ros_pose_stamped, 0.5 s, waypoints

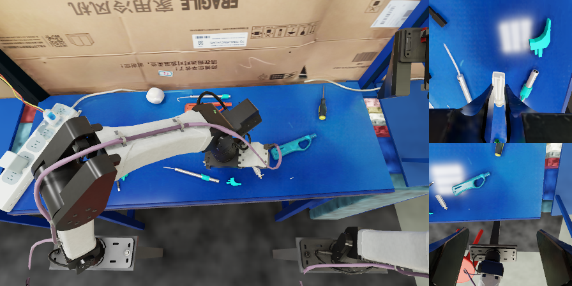R 274 -350 320, 48 0 -88, 0 -100 0, 87. L 236 -2 38, 2 -20 -98, -99 10 -4, 12. Camera 0 -5 702, 41 2 -91, 1 -100 -1
right_pose: {position: {x: 0.2744, y: -0.3503, z: 0.3196}, orientation: {x: -0.969, y: 0.001, z: -0.248, w: 0.002}}
right_gripper: {position: 0.0870}
left_pose: {position: {x: 0.2358, y: -0.0019, z: 0.0380}, orientation: {x: 0.666, y: -0.739, z: 0.082, w: 0.059}}
left_gripper: {position: 0.0124}

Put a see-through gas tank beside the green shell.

right_pose: {position: {x: 0.2743, y: -0.3502, z: 0.3198}, orientation: {x: -0.969, y: 0.001, z: -0.248, w: 0.002}}
left_pose: {position: {x: 0.2463, y: 0.0203, z: 0.0903}, orientation: {x: 0.744, y: -0.644, z: 0.161, w: 0.067}}
left_gripper: {position: 0.0000}
